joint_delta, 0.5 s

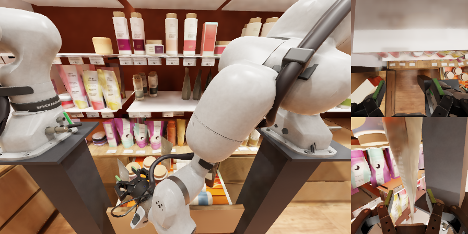R joints 124 90 -12 -73 -98 110 -7, -55 202 378, 68 73 -8, -73 68 10, 68. L joints 27 -86 32 -157 15 97 39, 137 683 956, 49 -1 -87, 1 -100 2, 91. Camera -427 -3 851, 89 -3 -46, -2 -100 1

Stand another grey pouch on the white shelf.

R502494498490496502505443
